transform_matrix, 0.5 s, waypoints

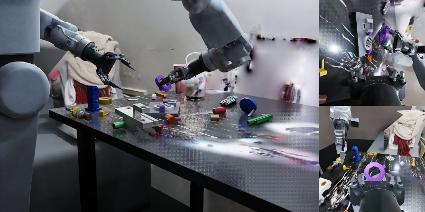R 528 -45 109, -28 84 -46, 96 29 -4, 66. L 386 -16 132, 40 -78 -49, 37 -35 86, 77. Camera -278 -1018 304, 61 76 -22, 78 -62 0
right matrix: -0.098 0.956 -0.276 0.528 0.456 0.290 0.841 -0.045 0.884 -0.043 -0.465 0.109; gripper: 0.066
left matrix: 0.839 0.369 0.399 0.386 0.524 -0.352 -0.776 -0.016 -0.146 0.860 -0.489 0.132; gripper: 0.077

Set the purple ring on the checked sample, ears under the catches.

right matrix: -0.366 0.870 -0.331 0.522 0.598 0.492 0.633 -0.054 0.713 0.034 -0.700 0.101; gripper: 0.026
left matrix: 0.838 0.371 0.400 0.386 0.525 -0.349 -0.776 -0.016 -0.148 0.861 -0.487 0.132; gripper: 0.078
